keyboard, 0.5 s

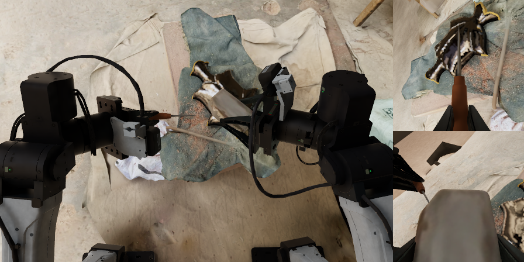R 65 485 238, -85 34 40, 50 35 79, 58. L -91 498 238, 71 52 47, 3 65 -76, 13. Camera 903, -1 92 39, 100 1 0

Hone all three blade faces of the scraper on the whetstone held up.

R> d110 f44 w52 i4 e13 l1 x42 L> d16 f20 s6 k11 x13
